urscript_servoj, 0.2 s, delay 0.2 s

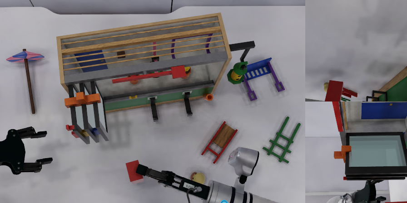R joints 17 102 10 54 25 63 -85, 229 27 170, 35 94 2, 3 1 -100, 3. L joints -40 -73 35 -42 129 83 153, 281 240 142, 21 -84 -50, 95 30 -10, 54. Camera 156 4 868, 30 0 -96, -1 -100 0
servoj([0.2990, 1.7788, 0.1749, 0.9432, 0.4329, 1.1067, -1.4824]) # right
rq_move(242) # right
servoj([-0.7063, -1.2673, 0.6081, -0.7278, 2.2467, 1.4471, 2.6743]) # left
rq_move(4) # left

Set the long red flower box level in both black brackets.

servoj([0.2580, 1.7794, 0.2234, 0.9512, 0.3849, 1.0699, -1.4467]) # right
rq_move(255) # right
rq_move(2) # left
